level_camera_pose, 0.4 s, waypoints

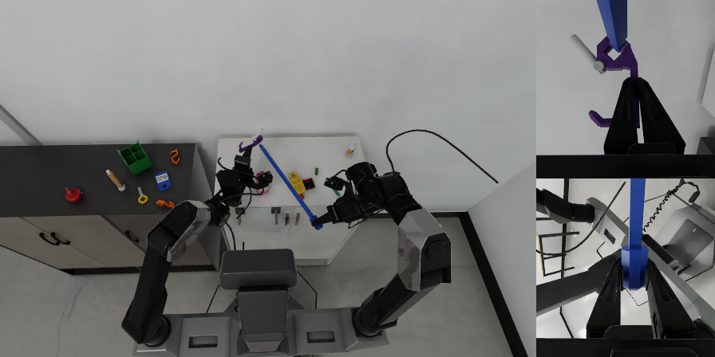R 142 761 315, -75 65 -9, 58 73 37, 22. L -56 768 576, 26 -3 96, -4 100 4, 6. Camera 958, 1 86 52, 100 -1 0
R535690329425565491558573537022 L486692394526497596496600504006

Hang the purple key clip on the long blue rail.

R535690329425565491558573537000 L487694391527497596497600504000
